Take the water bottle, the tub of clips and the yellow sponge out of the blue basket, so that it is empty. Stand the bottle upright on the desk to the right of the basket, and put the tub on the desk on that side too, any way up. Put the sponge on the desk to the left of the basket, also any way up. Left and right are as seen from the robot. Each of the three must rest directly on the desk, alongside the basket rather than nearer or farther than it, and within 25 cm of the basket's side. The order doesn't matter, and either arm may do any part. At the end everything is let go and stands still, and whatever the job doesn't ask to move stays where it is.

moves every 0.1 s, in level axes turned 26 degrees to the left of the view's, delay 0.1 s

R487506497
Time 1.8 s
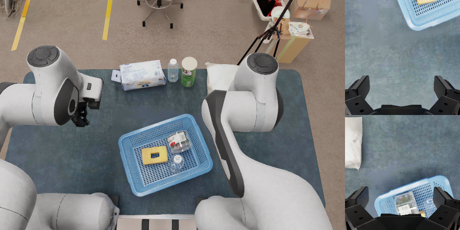C546 R553688486500600497456497410085e499602381 L445688542500600498451498413085e389602439

R473511495
R463515493
R465513494
R468513494501501500500
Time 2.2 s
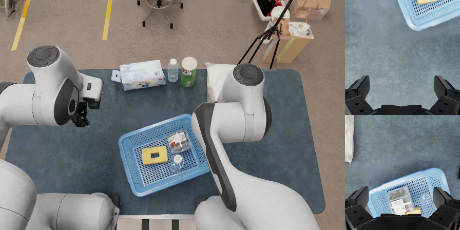C546 R541693483500600496456497410085e498605376 L445688542500600498451498413085e389602439

R467514494
R466514494502500500500
R466514494
R467513494
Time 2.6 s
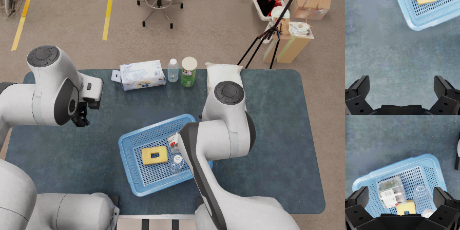C546 R528699481500600498456498410085e497610369 L445688542500600498451498413085e389602439

R467514494
R467514494
R466514494
R466514494
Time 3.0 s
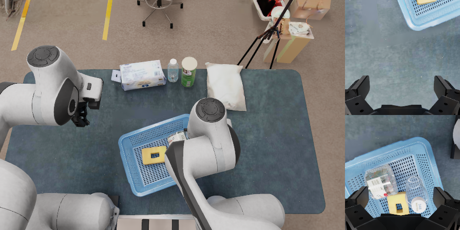C546 R515704478500600498456498410085e499613363 L445688542500600498451498413085e389602439

R469512495501501500500
R481508496
R485507497
R486508498
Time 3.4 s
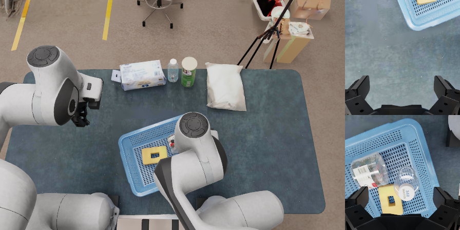C546 R505708476500600499455499410085e501615360 L445688542500600498451498413085e389602439

R484509498e500502497
R487508498e499502498
R491505499
R494505500501500500500
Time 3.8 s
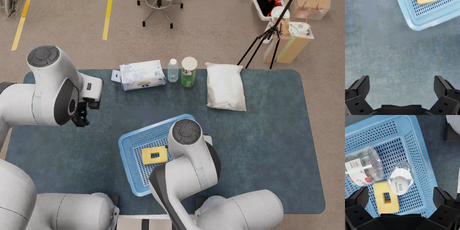C546 R500711475500600499456499410085e502615360 L445688542500600498451498413085e389602439

R494506500
R494508499
R495507499
R495506500
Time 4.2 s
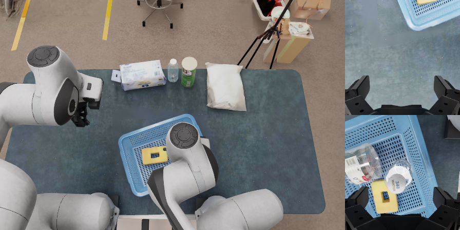C546 R498713475500600499456499410085e502615360 L445688542500600498451498413085e389602439

R497504500
R498502500e496502499
Re495502498
hold
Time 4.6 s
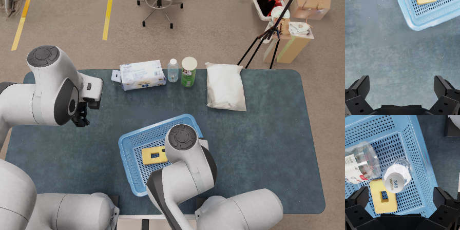C546 R498714475500600499456499410085e502615360 L445688542500600498451498413085e389602439

hold
hold
hold
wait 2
R502503504500500500477
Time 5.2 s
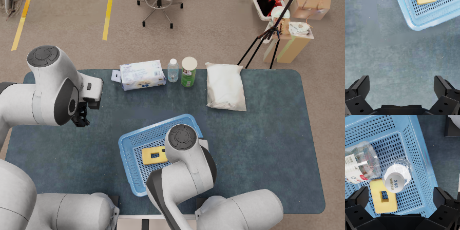C546 R498714475500600499456499410085e501614361 L445688542500600498451498413085e389602439

R505506508500500500477
R504511508500500500481
R502513504500500500490
R499512501
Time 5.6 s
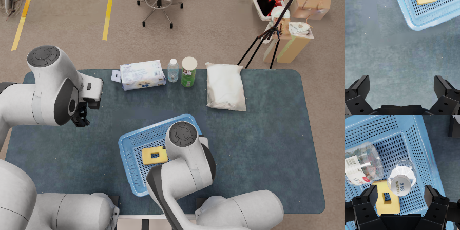C546 R499717477500600499456499410062e500612365 L445688542500600498451498413085e389602439

R499510500
R499509500
R499508501e476506502
R501508501e469509500
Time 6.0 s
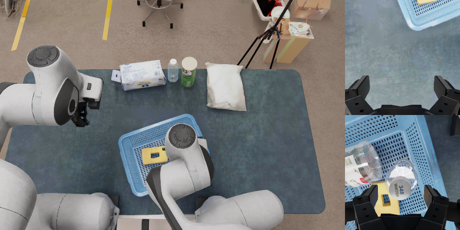C546 R498721477499600499456499410062e498611367 L445688542500600498451498413085e389602439

R502506501
R499504500500500500460
R498503500500500501460e494502500
R499502500500500501460e494503499
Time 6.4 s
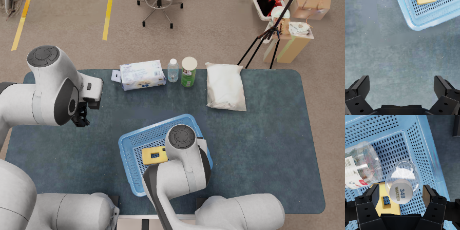C546 R499723477499600499456499410048e491613367 L445688542500600498451498413085e389602439

R501501500500500500460
R500499500500500499461
R499500500500500500470
R500500500501500500471
